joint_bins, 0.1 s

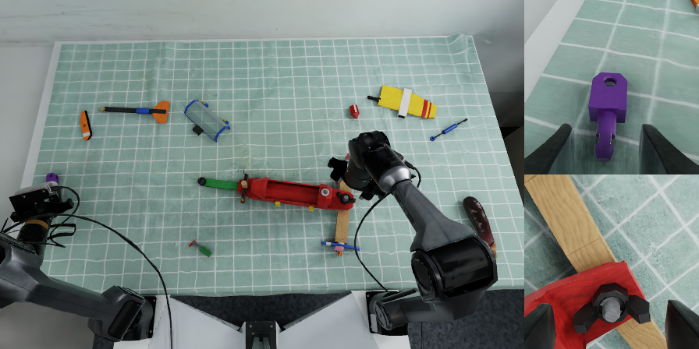R joints 16 95 -65 -5 66 57, 283 -230 101, -2 -8 -100, -61 -79 8, 59. L joints 62 114 -38 58 -49 -20, 305 563 29, 82 20 -53, 24 -97 0, 34. Camera 6 0 928, 36 -1 -93, -2 -100 0

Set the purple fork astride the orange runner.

128 128 128 128 128 128 146 128 128 128 128 128 128 85
